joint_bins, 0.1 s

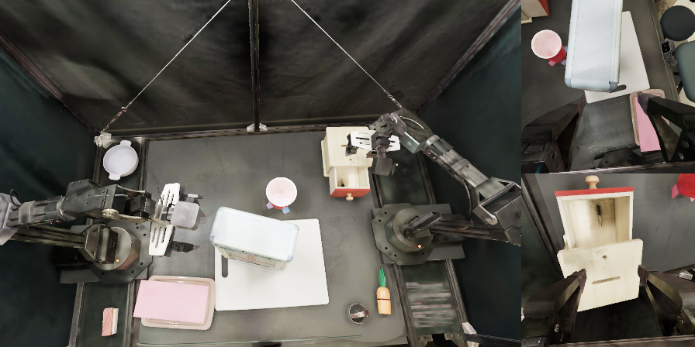R joints -65 -18 32 11 72 -152, 231 -315 176, -1 19 -98, 8 98 19, 65. L joints -1 -29 12 -5 72 9, -14 155 347, -11 -56 -82, -98 18 2, 65. Camera -166 22 1066, 37 -3 -93, -6 -100 0

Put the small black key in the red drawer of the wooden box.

128 128 128 128 128 128 254 128 128 128 128 128 128 255
